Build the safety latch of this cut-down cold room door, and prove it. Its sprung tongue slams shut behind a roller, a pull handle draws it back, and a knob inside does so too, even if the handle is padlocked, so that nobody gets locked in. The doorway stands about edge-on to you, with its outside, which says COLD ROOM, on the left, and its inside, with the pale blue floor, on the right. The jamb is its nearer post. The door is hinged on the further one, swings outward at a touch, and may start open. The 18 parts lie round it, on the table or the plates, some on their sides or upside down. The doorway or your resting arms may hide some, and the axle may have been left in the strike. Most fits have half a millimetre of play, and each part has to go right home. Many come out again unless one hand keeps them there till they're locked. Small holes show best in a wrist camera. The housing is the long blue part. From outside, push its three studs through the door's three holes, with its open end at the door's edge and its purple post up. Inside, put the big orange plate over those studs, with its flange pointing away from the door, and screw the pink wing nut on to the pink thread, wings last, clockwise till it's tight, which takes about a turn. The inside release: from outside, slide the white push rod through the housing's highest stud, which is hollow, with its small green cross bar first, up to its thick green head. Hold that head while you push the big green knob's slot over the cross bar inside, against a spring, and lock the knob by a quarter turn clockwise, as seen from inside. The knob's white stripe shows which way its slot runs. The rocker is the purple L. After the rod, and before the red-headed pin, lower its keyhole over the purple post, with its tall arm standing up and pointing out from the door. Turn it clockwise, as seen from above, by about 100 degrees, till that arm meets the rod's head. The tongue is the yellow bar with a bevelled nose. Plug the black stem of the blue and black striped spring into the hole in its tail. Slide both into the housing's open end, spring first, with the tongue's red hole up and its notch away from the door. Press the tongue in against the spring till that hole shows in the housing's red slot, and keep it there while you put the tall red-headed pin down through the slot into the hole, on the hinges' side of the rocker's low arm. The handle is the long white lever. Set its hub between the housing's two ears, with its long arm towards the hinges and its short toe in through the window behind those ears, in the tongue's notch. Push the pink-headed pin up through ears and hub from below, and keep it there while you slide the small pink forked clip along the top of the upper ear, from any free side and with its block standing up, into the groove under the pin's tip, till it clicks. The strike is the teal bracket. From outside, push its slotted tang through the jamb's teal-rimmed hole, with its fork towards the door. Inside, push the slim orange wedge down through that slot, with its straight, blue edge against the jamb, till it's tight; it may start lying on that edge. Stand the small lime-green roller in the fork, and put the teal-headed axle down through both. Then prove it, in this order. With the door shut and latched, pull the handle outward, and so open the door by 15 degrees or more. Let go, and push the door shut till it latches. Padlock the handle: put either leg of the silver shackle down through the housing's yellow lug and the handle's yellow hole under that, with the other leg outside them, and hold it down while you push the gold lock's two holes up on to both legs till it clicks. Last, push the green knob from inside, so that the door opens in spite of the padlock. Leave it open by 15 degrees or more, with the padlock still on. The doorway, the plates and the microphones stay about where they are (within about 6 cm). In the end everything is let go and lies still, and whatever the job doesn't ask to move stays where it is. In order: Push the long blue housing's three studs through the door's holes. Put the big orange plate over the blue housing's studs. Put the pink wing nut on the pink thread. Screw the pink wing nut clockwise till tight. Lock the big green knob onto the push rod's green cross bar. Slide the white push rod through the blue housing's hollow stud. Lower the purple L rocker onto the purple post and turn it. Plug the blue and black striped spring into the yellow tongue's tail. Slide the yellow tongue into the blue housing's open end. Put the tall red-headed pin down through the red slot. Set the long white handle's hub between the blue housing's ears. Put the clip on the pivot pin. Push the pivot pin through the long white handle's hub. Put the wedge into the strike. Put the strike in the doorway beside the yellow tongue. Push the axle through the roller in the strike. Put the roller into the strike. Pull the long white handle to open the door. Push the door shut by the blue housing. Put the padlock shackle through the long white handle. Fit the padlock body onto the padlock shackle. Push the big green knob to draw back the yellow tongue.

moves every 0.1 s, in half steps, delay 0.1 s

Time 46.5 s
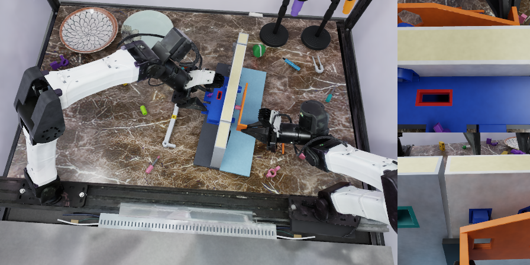C567 R537698337406526521522501598005 L514693355569571486480501402059

R488498505
R494498504
R498498504
hold
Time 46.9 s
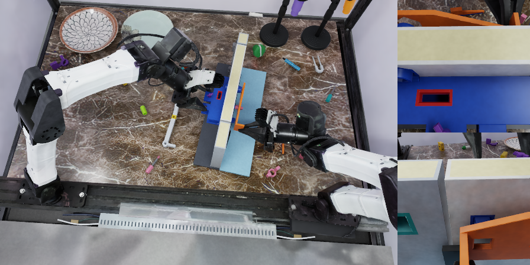C567 R536698337406526521522501598005 L514693355569571486480501402059

hold
R498498502
R496498504
R494498504
R494500504
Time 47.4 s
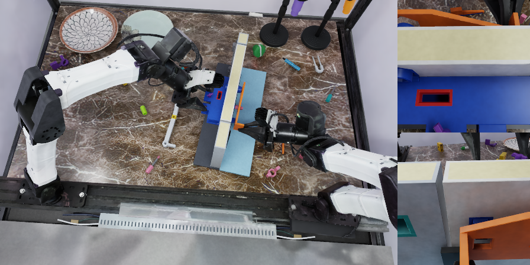C567 R535698338406526522523501597005 L514693355569571486480500402059

R494500502500498500496
R492500500
R494498500
R494498498
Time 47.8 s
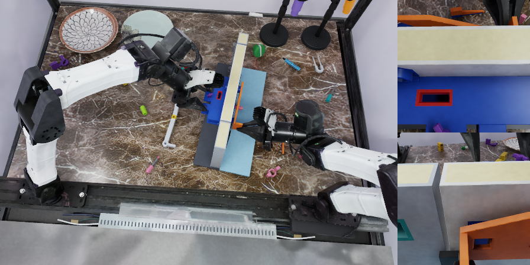C567 R534698338406526521522501598005 L514693355569571486480500402059

hold
hold
hold
hold
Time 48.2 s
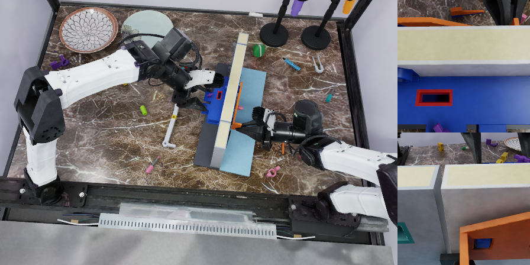C567 R534698338406526521522501598005 L514693355569571486480500402059

R496498502
R492498504
R490498504
R488500503
R492500502
R494500502
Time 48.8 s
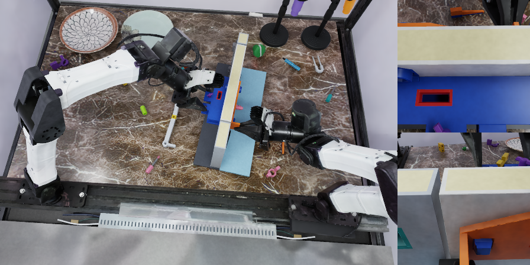C567 R533698338406526520522501598005 L514693355569571486479500402059

R496500502
R496500502
R496500502
R496500502
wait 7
R496500502500500500527
R496500502500500500527
R498500500500500500522
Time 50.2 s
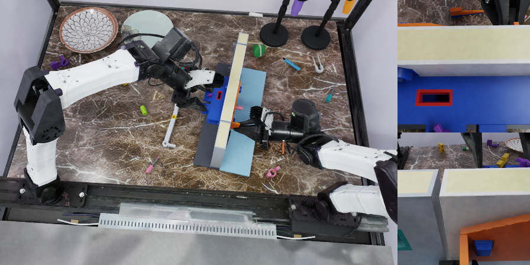C567 R532698338405525520521501598019 L514693355569571486479500402059

hold
R502504498
R502504498
R502504498
R502504498
R529506483496496496500
R554506467494492494500
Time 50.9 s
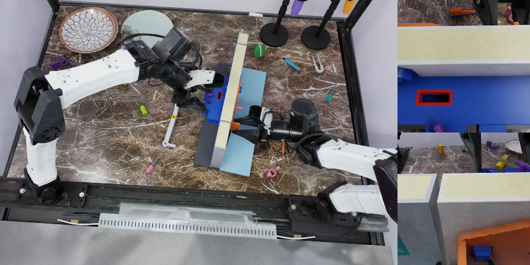C567 R532698339405525521521501598030 L514693355569571486479500402059

R552508465494490494500
R554512465488496493532
R550524461477500489532
R550528463465510484519
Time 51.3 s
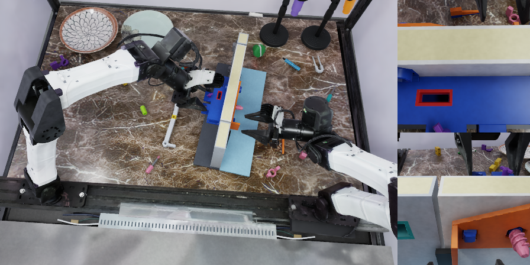C567 R539694338406525523523499597052 L514693355569571486479500402059

R549526470459518482500
R534530462455518478500
R528530467451520474500
R526528467450522470500
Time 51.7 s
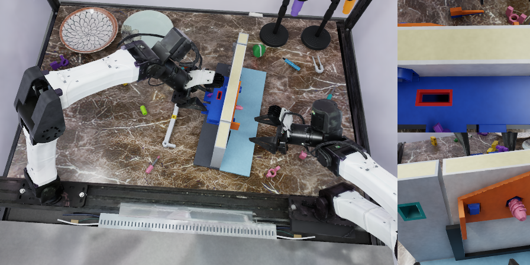C567 R545694335410534526531509595061 L514693355569571486479500402059

R528530465448522469500
R532534462446522465500
R536538462446522463500
R538536458448522459500
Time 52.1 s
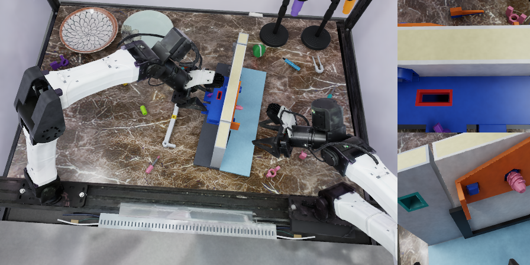C567 R547695332417550527542521588061 L514693355569571486479500402059

R538536456450520456500
R540534454452520454500
R544536456452518452500
R546534454455518450500
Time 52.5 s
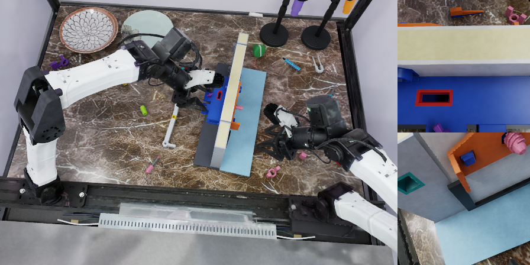C567 R551696328430567523553528580061 L514693355569571486479500402059

R548534454457516448500
R548530452463512446500
R550526451467510444500
R552522453471508441500
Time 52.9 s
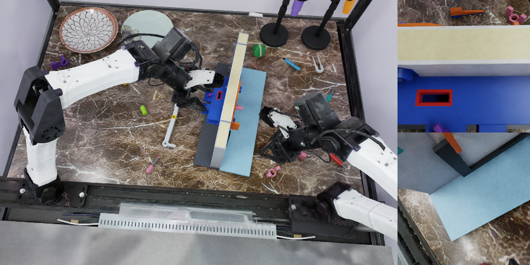C567 R554699323448584513564528572061 L514693355569571486479500402059

R554522455473506441500
R548520464480506453500
R548516466484504457500
R544512468488502459500
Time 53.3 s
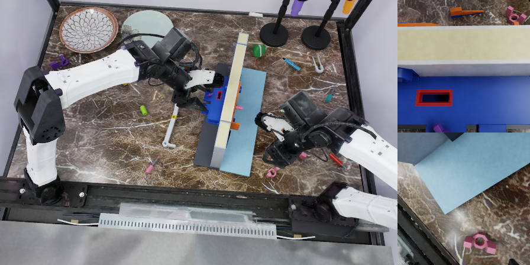C567 R558701319468595506570519569061 L514693355569571486479500402059

R540508468490498458500
R539508470492496460500
R541508472492496460500
R541508474494496460500
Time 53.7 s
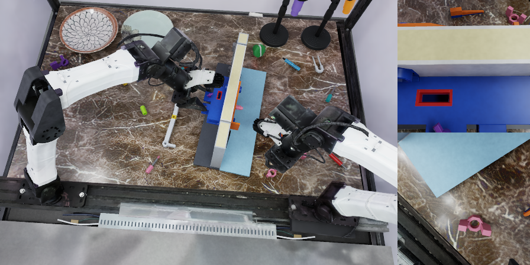C567 R561702316482598503570510571061 L514693355569571486479500402059

R537506476494496464500
R533504480495498474500
R531500486495502480500
R527498489495502486500
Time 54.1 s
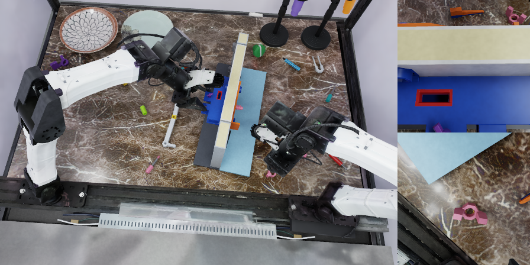C567 R562703314493600503569503573061 L514693355569571486479500402059

R523498489495502488500
R521500489493500488500
R519500489494500490500
R514500491496500492500
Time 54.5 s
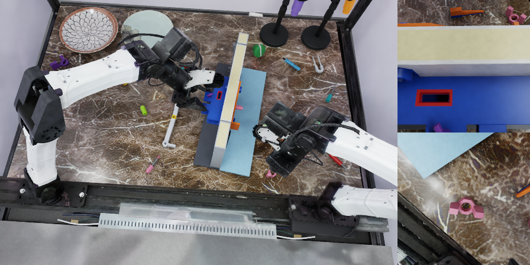C567 R564703313497600502569501572061 L514693355569571486479500402059

R508500496
R504500498
hold
hold
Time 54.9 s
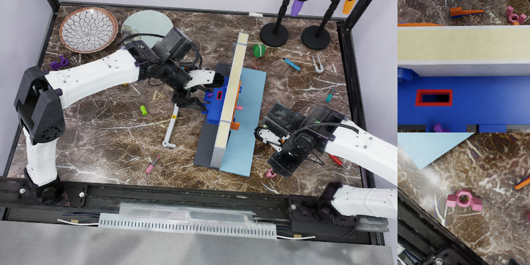C567 R566703313500600500569500572061 L514693355569571486479500402059

hold
R493528510502512506500
R485558519506524508500
R485566521506526510500
R485576519504526508500
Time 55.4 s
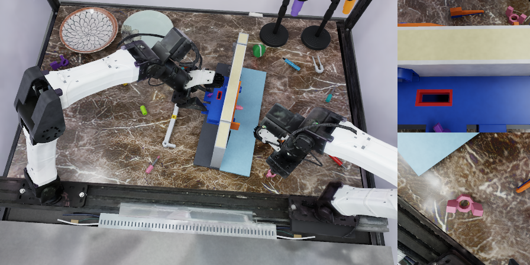C567 R565706313499600501572500569061 L514693355569571486479500402059

R483570521506526510500
R487554517504520510500
R493552510504516506500
R494548508502512506500
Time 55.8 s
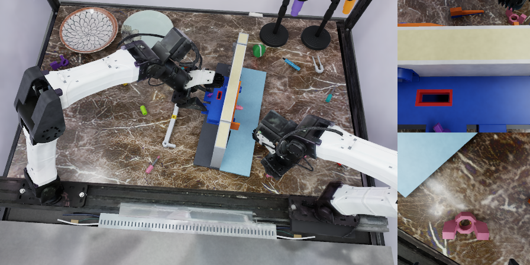C567 R564715314497600503579501561061 L514693355569571486479500402059

R498546504500510504500
R504544500498506500500
R504536500
R506534498
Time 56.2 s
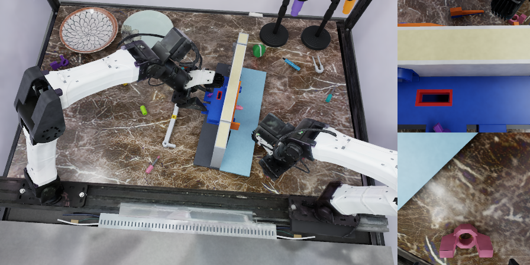C567 R564720315497600503581501559061 L514693355569571486479500402059

R508532494498502500500
R508532496
R506532496498502498500
R508532494
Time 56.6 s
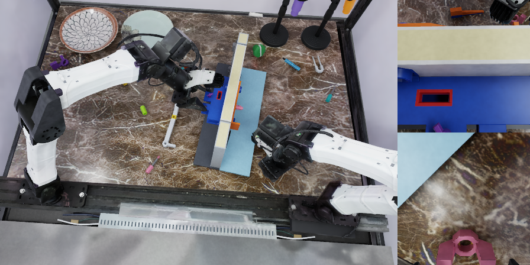C567 R564723315498600502581500559061 L514693355569571486479500402059

R508528496
R508522496
R506518498
R506516496
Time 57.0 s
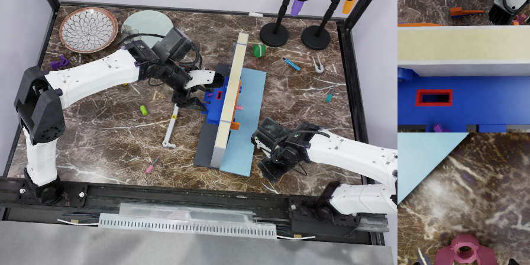C567 R565725314498600502581500558061 L514693355569571486479500402059

R506514496
R508514496
R508514496
R508512496
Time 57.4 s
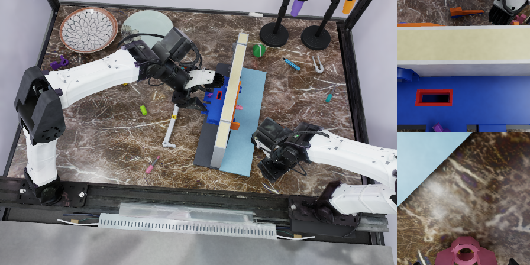C567 R565725314498600502581500558061 L514693355569571486479500402059

R504508498
hold
hold
hold
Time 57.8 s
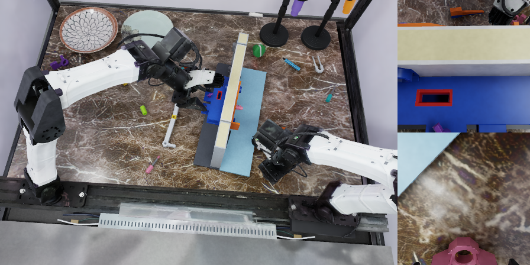C567 R565727314498600502581500558061 L514693355569571486479500402059

hold
hold
R500500498498500500474
R500500498498500500475
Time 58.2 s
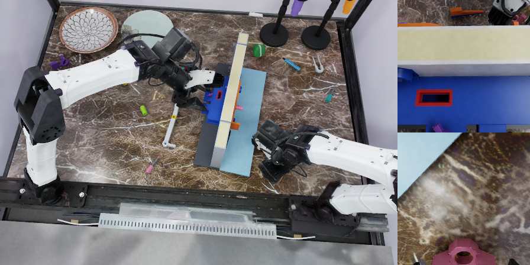C567 R565727314498600502581500558057 L514693355569571486479500402059

R500500498498500500484
R500500498498500500490
R500500498498500498490
R502500500498500498490
R502500500
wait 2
